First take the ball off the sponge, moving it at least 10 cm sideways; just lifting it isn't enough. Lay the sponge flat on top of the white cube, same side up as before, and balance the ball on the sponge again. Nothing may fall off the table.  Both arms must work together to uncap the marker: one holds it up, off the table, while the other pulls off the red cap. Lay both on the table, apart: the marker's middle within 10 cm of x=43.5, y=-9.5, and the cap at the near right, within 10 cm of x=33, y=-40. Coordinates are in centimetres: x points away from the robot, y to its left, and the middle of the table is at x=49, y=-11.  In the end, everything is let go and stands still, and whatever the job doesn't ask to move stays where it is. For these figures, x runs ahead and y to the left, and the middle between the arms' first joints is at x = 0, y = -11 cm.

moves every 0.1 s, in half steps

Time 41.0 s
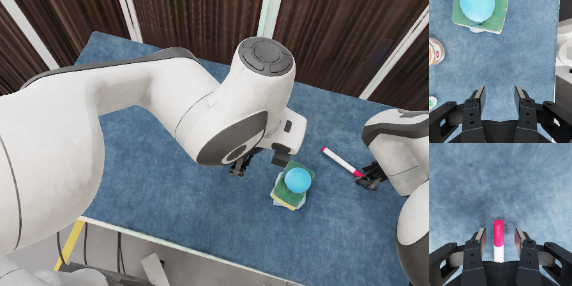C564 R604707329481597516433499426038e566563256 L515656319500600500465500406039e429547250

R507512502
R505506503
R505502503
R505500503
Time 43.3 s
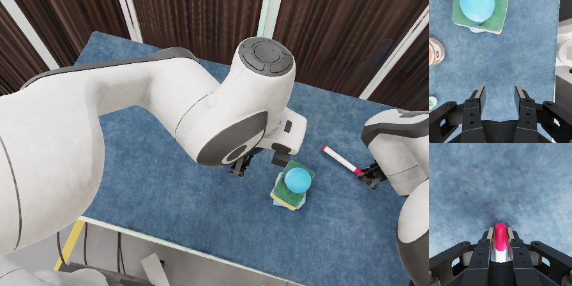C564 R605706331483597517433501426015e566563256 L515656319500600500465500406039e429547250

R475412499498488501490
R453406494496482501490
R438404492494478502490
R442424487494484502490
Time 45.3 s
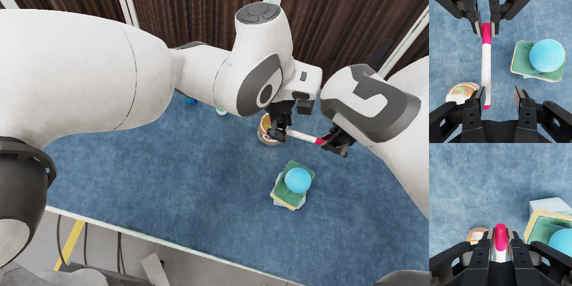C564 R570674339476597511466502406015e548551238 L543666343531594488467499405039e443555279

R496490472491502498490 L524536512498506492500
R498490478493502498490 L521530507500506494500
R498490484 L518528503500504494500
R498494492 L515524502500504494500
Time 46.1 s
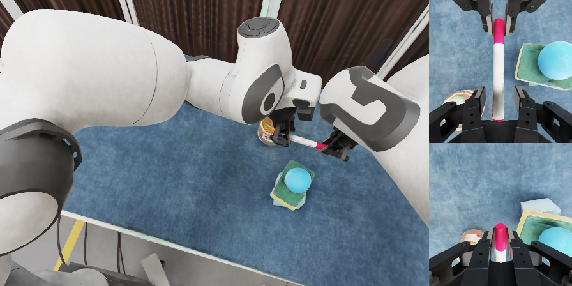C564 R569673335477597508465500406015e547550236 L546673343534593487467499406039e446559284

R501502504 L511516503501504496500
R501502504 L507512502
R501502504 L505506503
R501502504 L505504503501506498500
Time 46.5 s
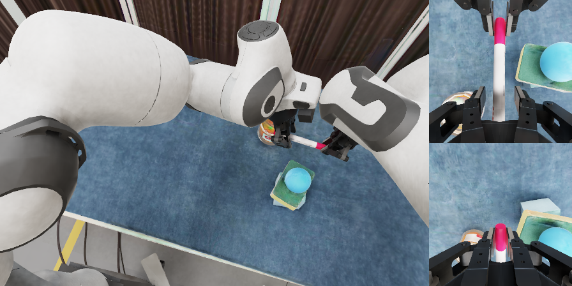C564 R569673335477597508465500406015e547550236 L547674343534593487467499405039e447559285

R501502504 L505502503501506498500
R501502504 L505502503501506498500
R501502504 L505504503
R501502504 L503504503
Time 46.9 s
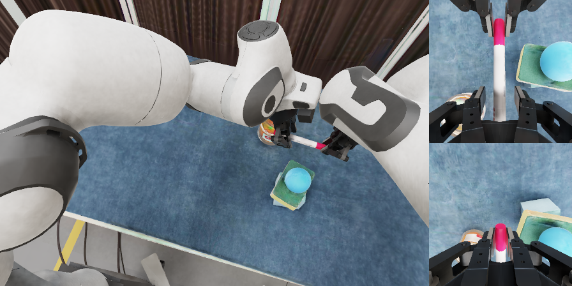C564 R569673335477597508465500406015e547550236 L547675343535593487465500406039e447559286

R501502504 L502504501
R501502504 L501502502
R501502504
R501502504
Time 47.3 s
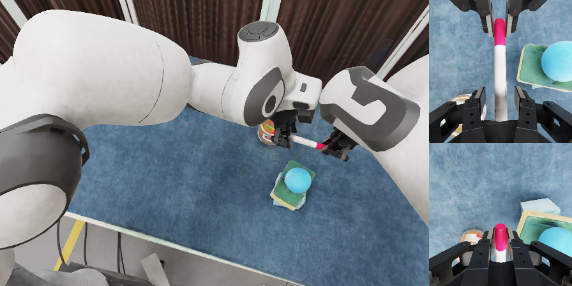C564 R569673335477597508465499406015e547550236 L548675343535593487465500406039e447560286

R501502504
R501500504
R501500504
R501500504
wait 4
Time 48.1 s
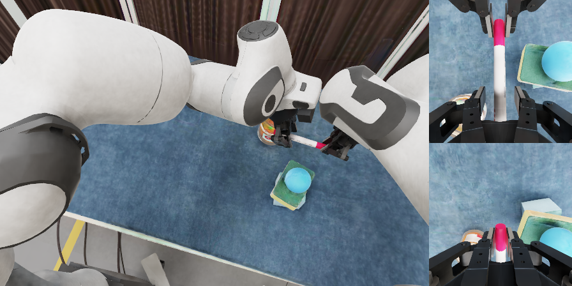C564 R569673336477597508465499406015e547550236 L548675344535593487465500406039e447560286

L499500498500500500461
L498500499500500500461
L498500499500500500465
L498500499500500500475
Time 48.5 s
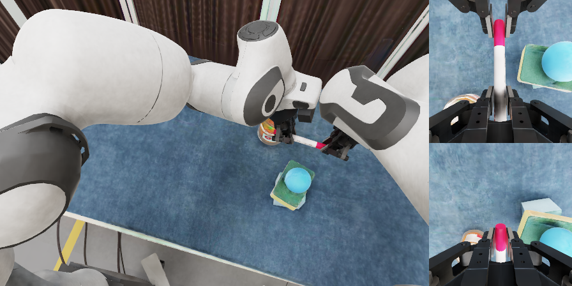C564 R569673336477597508465499406015e547550236 L548675344535593487465500406016e447560286

L498500499500500500484
L498500499500500500484
L498500499500500500485
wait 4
R511500495
R523500492
R545500483
R568500475
R578512451 L496500499
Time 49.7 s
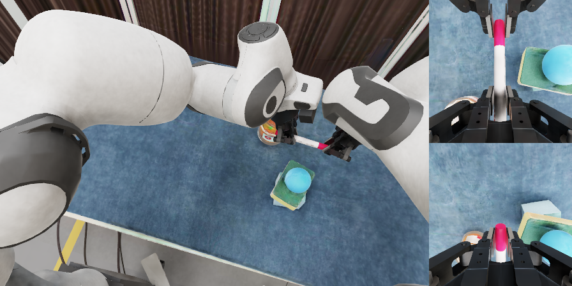C564 R571673335477597508466499406015e548550236 L549675343536592487465500406016e447560286

R587522430 L490500501
R577522435 L481500507
R561534419 L458506522
R520542414 L446510530
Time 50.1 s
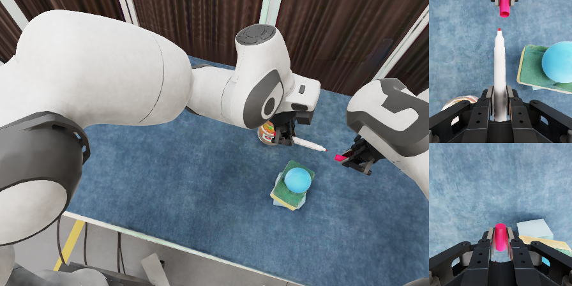C564 R582677327477597508464499407015e549550235 L547677344536592487465500406016e447560287

R489548410 L436518530
R475544409 L425526527
R471538410 L421530522
R473534412 L419532521
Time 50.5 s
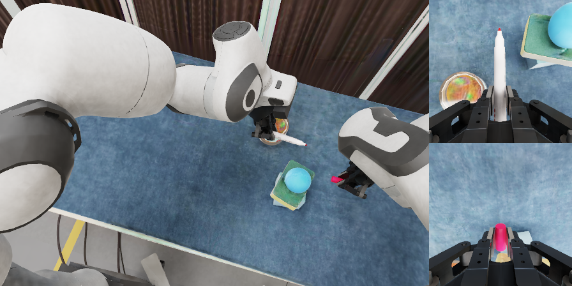C564 R580686316478597506466498406015e549549234 L536681349535593486465500406016e444560288

R480520429 L438524515
R481520433 L438524509
R481522433 L435526504
R480528429 L425532500
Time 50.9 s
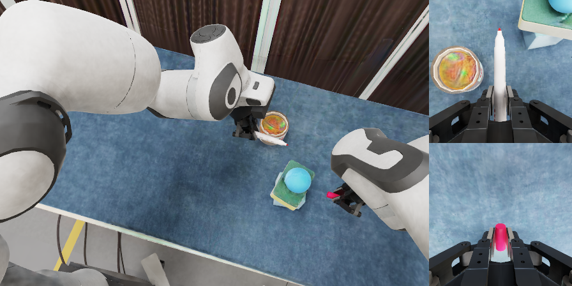C564 R577691308478597506466498406015e548549232 L525686351535592485465499407016e441559289

R483522440 L439524498
R486524442 L439524488
R486526444 L438524478
R483532440 L429528470
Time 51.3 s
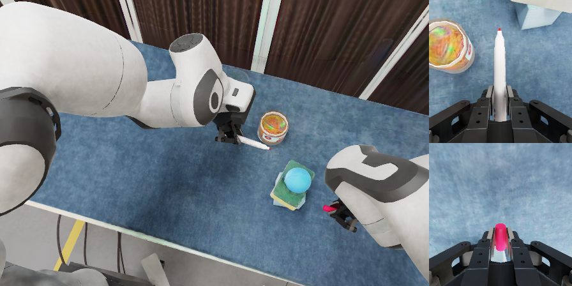C564 R576696301478597506466498406015e548549231 L514691350535592485465499406016e439558289

R486524450 L445520474
R488528458 L446524469
R490532465 L449526466
R491538469 L449530464
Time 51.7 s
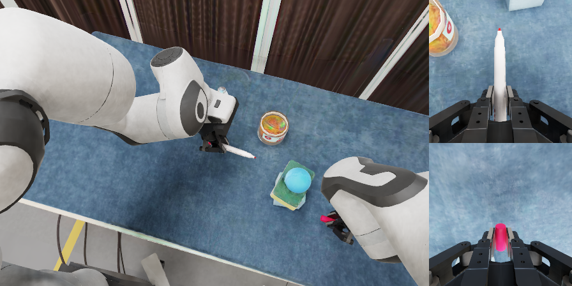C564 R575700296478597508465499406015e548549232 L505697346535592486465499406016e437557288

R491536475 L457526471
R493534481 L471528479
R492528488 L486528487
R493524491 L496530493
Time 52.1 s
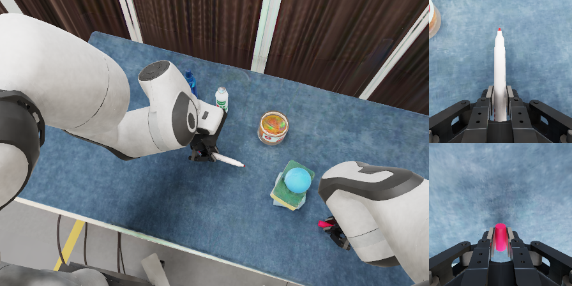C564 R574704294478597508465499406015e549550235 L499701342535593486465499406016e436557288

R494520493 L501530498
R495518495 L506532500
R495516497 L507530502
R496514499 L507530504
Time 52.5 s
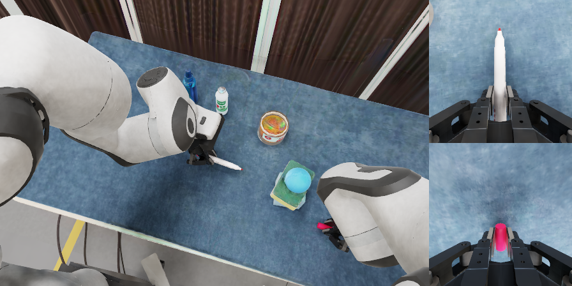C564 R574706293478597507465499406015e550550237 L498704341535593487465500406016e436558289

R496512501 L509528504
R496512501 L509528504
R495510504 L509524504
R495510504 L512518505
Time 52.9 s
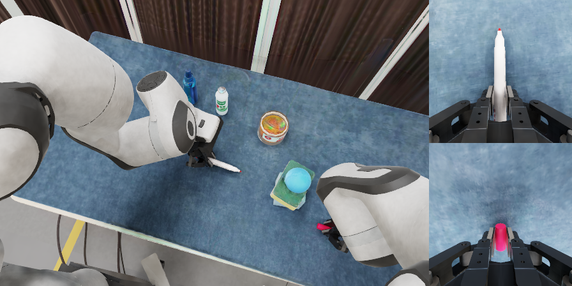C564 R574707293478597507465499406015e551551238 L497707340535593486465500407016e436559291

R495508504 L512514505
R496506501 L514510506
R496504501 L514508506
R496504501 L514508506
